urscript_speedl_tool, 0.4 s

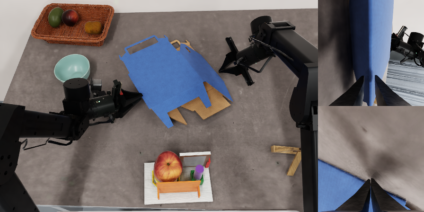R 181 694 537, -59 79 16, 42 47 -78, 0. L -97 630 395, 83 32 45, 29 -95 15, 12. Camera 710, -5 87 50, 100 5 0

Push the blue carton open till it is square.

speedl(in_tool([-0.005, 0.003, 0.005, 0.02, -0.01, 0.01]), a=5) # right
rq_move(255) # right
speedl(in_tool([-0.001, 0.003, 0.009, -0.01, -0.01, 0.02]), a=5) # left
rq_move(224) # left
